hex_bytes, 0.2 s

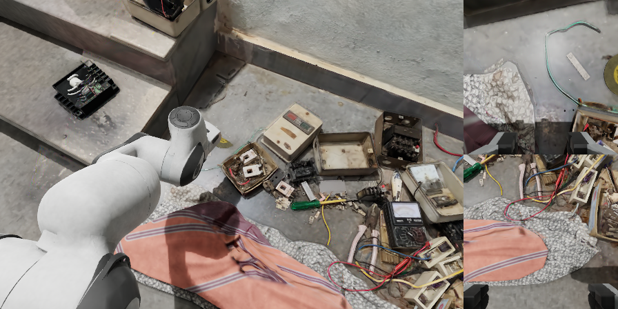R 359 670 -122, 2 100 1, 87 -1 -49, 78. L -100 832 346, 0 100 0, 61 0 79, 39. Camera 1000, 1 91 42, 100 -1 0

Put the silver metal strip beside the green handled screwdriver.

8008008008008008000008A48EF8D17F97FA6427BA
